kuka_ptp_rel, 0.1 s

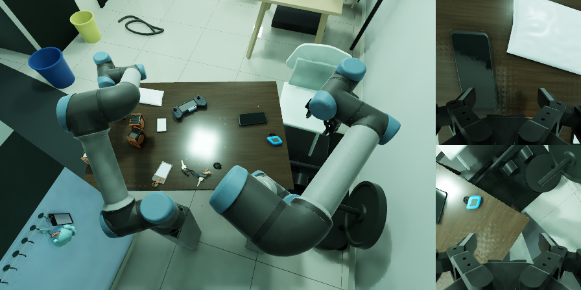R joints -203 -116 115 -90 -91 17, 320 -351 399, 0 -2 -100, -83 -55 1, 85. L joints -147 -43 73 -120 -90 11, 676 607 111, 0 0 -100, 11 -99 0, 85. Camera -196 17 1172, 47 2 -88, 3 -100 -1

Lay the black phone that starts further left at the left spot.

L: PTP_REL {A1 1.10, A2 1.37, A3 -0.76, A4 -0.71, A5 -0.04, A6 -0.19}
